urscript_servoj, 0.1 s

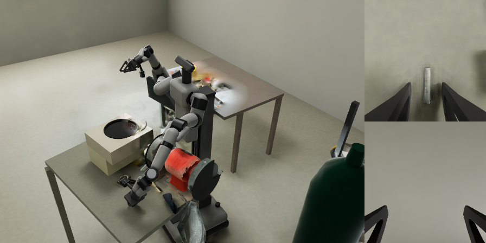R joints 28 67 117 -137 17 -53 -77, 334 -267 449, 93 7 -37, 7 93 35, 89. L joints 59 166 20 -66 99 -22 -62, 576 379 16, 14 -40 -91, -95 -33 0, 36. Torso joints 696. Base. Camera 913 1509 1316, -41 -72 -56, -87 49 0
servoj([0.4914, 1.1704, 2.0349, -2.3958, 0.2910, -0.9173, -1.3518]) # right
rq_move(1) # right
servoj([1.0315, 2.8984, 0.3517, -1.1445, 1.7231, -0.3888, -1.0807]) # left
rq_move(154) # left
set_torso([0.696])
set_base([0.000, 0.000, 0.0000])

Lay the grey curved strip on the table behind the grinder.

servoj([0.4909, 1.1714, 2.0349, -2.3949, 0.2918, -0.9169, -1.3526]) # right
rq_move(2) # right
servoj([1.0315, 2.8980, 0.3481, -1.1445, 1.7231, -0.3888, -1.0782]) # left
rq_move(152) # left
set_base([0.000, 0.000, -0.0007])
